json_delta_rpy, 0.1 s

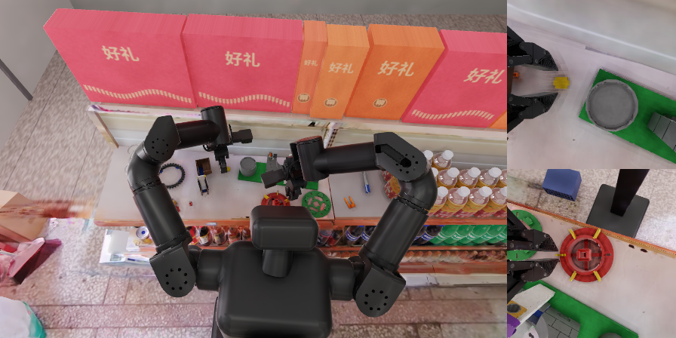R 360 -69 55, 0 0 -100, 92 40 0, 12. L 490 219 23, 1 1 -100, -95 -32 -1, 38. Camera -167 46 1088, 53 3 -85, 8 -100 1

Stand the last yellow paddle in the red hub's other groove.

{"right": {"grip": 0.12}, "left": {"grip": 0.38}}
